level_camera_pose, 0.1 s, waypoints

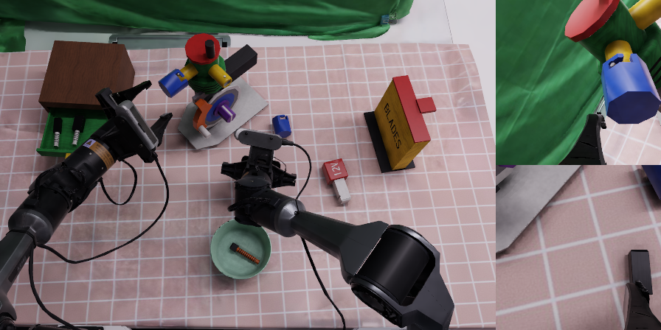R 38 864 347, 10 80 59, 98 0 -18, 30. L -157 695 395, 53 25 81, 47 71 -53, 59. Camera 912, 1 93 37, 100 -1 0
R510716337510580559598500482030 L461674349553525581547571447059

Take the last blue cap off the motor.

R510716337510580559598501482030 L461672349552525582549570448060
